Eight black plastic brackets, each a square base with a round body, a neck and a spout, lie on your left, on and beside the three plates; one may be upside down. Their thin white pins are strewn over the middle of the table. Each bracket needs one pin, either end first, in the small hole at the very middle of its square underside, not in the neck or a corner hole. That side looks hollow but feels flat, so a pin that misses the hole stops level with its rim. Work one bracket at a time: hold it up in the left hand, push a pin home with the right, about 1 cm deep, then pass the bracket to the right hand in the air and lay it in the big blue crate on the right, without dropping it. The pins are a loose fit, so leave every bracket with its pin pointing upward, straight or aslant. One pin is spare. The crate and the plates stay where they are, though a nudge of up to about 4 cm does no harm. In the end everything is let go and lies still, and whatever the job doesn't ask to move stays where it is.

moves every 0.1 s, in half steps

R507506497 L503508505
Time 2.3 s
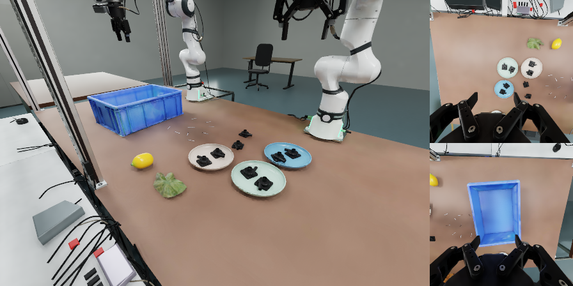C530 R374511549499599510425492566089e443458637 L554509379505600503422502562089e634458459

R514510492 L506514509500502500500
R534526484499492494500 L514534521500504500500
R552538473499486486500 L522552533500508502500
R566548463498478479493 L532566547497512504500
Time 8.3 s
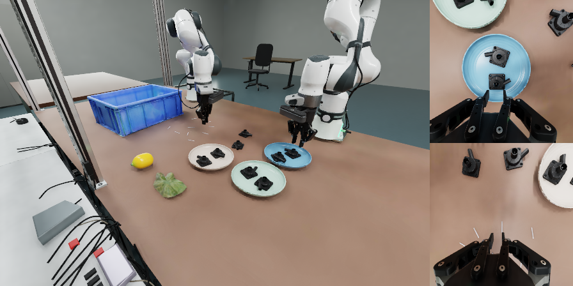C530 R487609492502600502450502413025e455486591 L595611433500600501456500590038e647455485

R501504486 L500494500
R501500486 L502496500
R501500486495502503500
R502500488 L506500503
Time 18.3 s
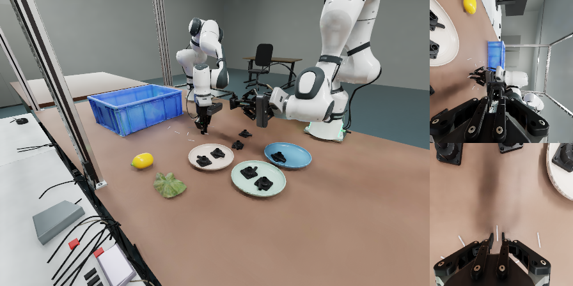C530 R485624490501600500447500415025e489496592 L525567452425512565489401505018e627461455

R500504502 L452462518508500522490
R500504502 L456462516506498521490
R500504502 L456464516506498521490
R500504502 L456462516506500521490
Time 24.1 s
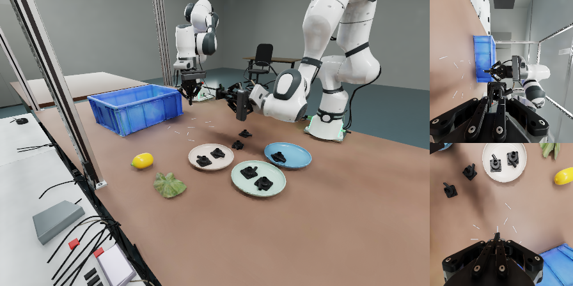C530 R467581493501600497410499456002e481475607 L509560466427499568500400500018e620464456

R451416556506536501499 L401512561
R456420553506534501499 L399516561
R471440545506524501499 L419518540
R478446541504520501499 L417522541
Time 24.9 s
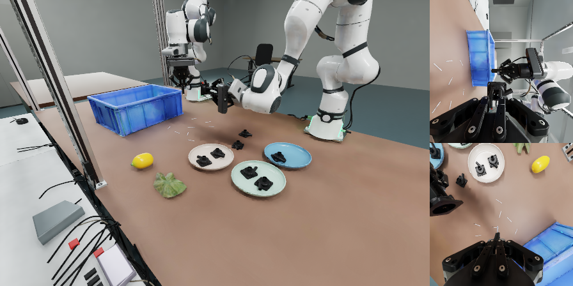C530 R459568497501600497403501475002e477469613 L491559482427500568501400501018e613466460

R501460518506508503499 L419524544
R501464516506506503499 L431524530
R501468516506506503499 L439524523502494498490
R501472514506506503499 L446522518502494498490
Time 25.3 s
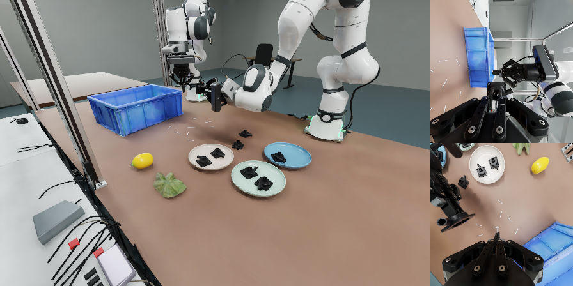C530 R460566496502600498403501476002e476469613 L485559486427500568501400501018e610468460

R499476514505506505499 L448522519502494498490
R499478514505506505499 L450520519502494498490
R502478513505506505499 L452520519502494498490
R499480514505506505499 L457522514502494498490
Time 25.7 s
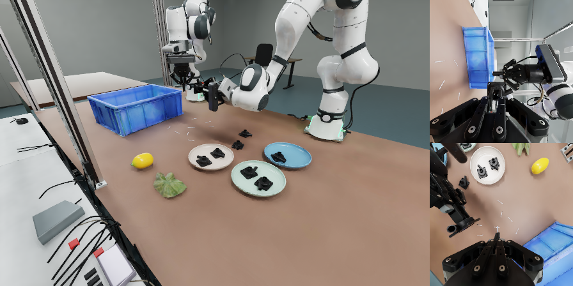C530 R460565496502600497403501476002e476469613 L482559489427500568501400501018e608469461

R497480514505506505499 L457522514502494498490
R497482514505506505499 L457522514502494498490
R495482515505504505499 L459522513502494498490
R495482515505504505499 L463522511502494498490
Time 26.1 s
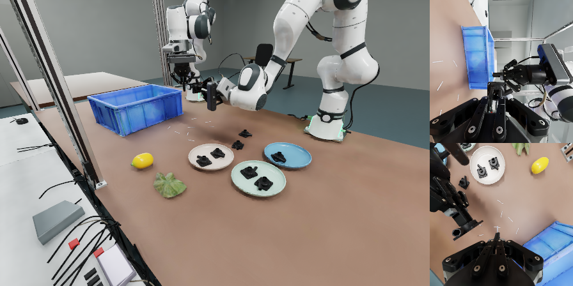C530 R461565496502600498403501477002e476469613 L480559490427500568501400501018e607469461

R496484511503504505499 L466522508504494499490
R496486509 L468522506504494499490
R497490507 L468522506504494499490
R499494508 L468520506502494498490
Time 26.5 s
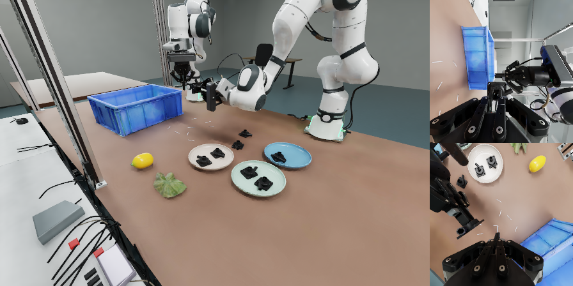C530 R460563497499600499402499478002e477469613 L480560490426500568501400501018e607470461

R501498506 L472520507
R501498504 L481514505
R501500504 L489508502
R501502504
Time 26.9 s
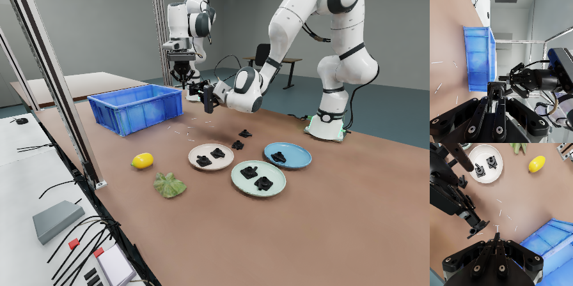C530 R460562497499600499402499478002e477469614 L476563491425500566499400499018e604472460

R501504504 L503498496
R501504504 L505496497
R502504502 L507496497
L507496497
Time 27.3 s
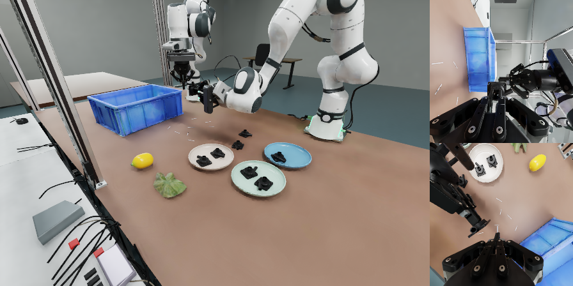C530 R460563498500600500402500479002e476469614 L476563491425500566500400500018e603472460

L506494499
L506494499
L506496499
L506496499
L506496499
L506496499
L506496499
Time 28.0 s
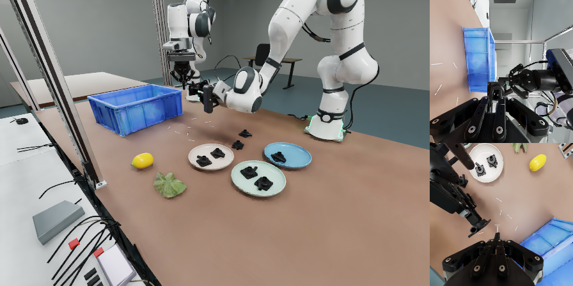C530 R460563498500600500402500479002e476468614 L475562491425500566500400500018e604472460

L506498499
L506500499
L504500501
hold
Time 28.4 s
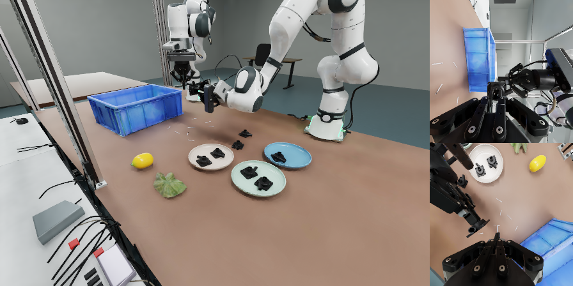C530 R460563498500600499402500478002e476468614 L476562491425500566500400500018e604472461

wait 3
R510500502
R519500506500502500499
R529500507500504500499
R537498511500506500499
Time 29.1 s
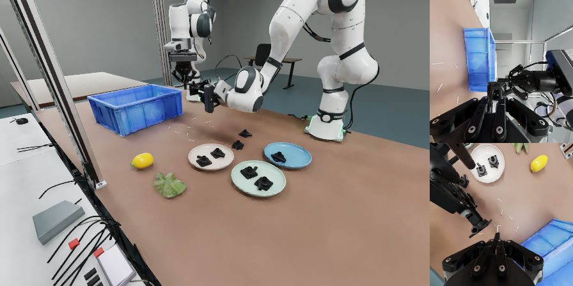C530 R463563498500600499402500478002e477468615 L476562491425500566500400500018e604472461

R538498513500506500499
R536498513500506500499
R530498512
R522498510
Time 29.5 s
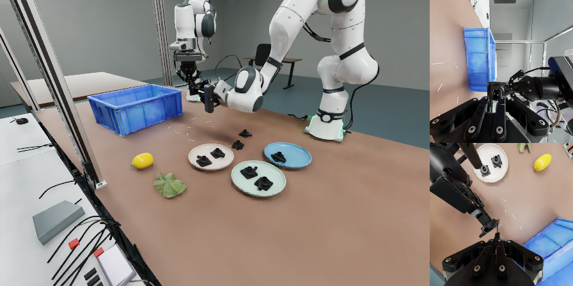C530 R468563500500600499402500480002e477467616 L476562491425500566500400500018e604472461

R515498507
R511498506
R506498503
R504498503
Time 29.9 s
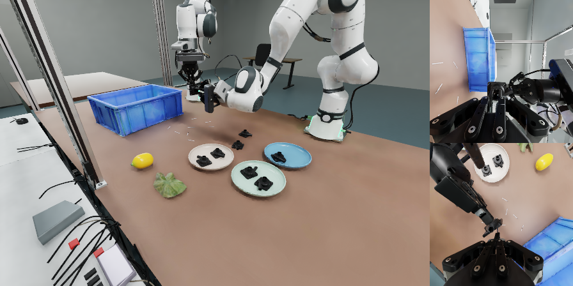C530 R470563500500600499402500480002e478467617 L476562491425500566500400500018e604472461

hold
hold
hold
hold
hold
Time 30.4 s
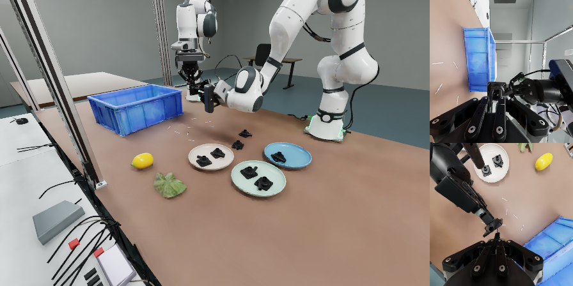C530 R470563501500600499402500481002e477467617 L476562491425500566500400500018e604472461

hold
hold
hold
R498500500500488500499
R498500500500476500499
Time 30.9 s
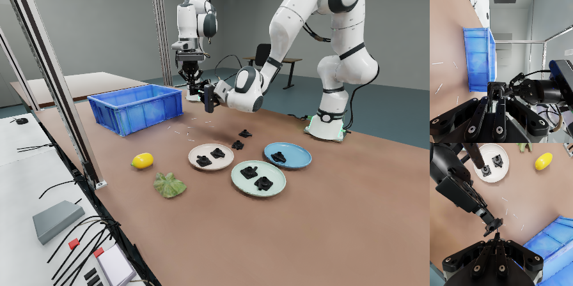C530 R470563501500600499402500481002e477467618 L476562491425500566500400500018e604472461

R498500500500466500499
R500502500500458500499
R500502498500456498499
R502502498500454498499
